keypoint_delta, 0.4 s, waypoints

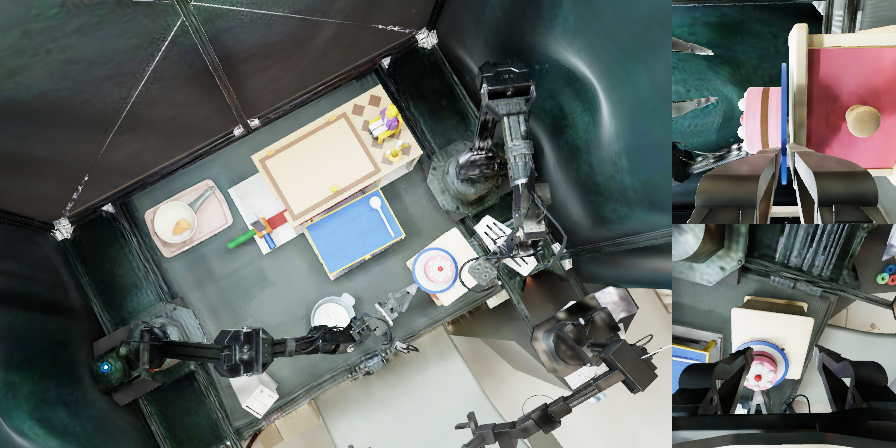R 370 1222 103, -9 99 -10, 69 -1 -72, 62. L 206 1338 21, 81 0 58, -1 100 1, 3. Camera 1459, 0 99 14, 100 0 0

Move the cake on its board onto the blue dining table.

R500500501500501499500501499 L498506501502496496501505496
